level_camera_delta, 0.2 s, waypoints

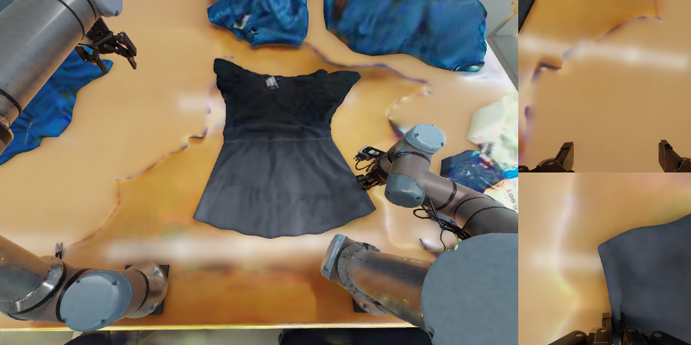R 391 726 250, 1 100 -4, -100 0 -6, 9. L -445 500 571, 0 100 0, -98 0 -17, 87. Camera 759, 0 92 39, 100 0 0

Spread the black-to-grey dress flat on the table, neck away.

R499502499499500500491 L500500500500500500500
